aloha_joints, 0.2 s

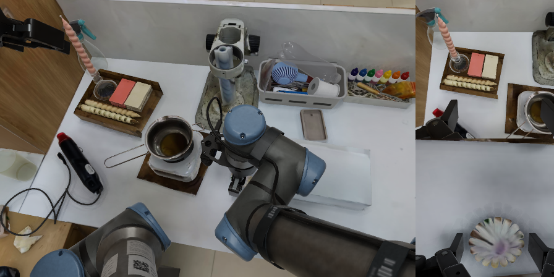R joints -28 -100 -131 -39 90 -19, 315 1 11, 0 0 -100, 98 -18 0, 72. L joints -45 -54 -111 -85 70 40, 375 366 409, 47 -2 -88, 0 -100 2, 88. Camera 74 -14 753, 42 16 -89, 17 -98 -9
[-0.784, -0.944, -1.933, -1.484, 1.221, 0.699, 1.00, -0.491, -1.740, -2.287, -0.685, 1.575, -0.326, 0.82]

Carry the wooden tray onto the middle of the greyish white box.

[-0.795, -0.937, -1.947, -1.473, 1.236, 0.669, 0.54, -0.491, -1.732, -2.284, -0.695, 1.575, -0.326, 0.82]
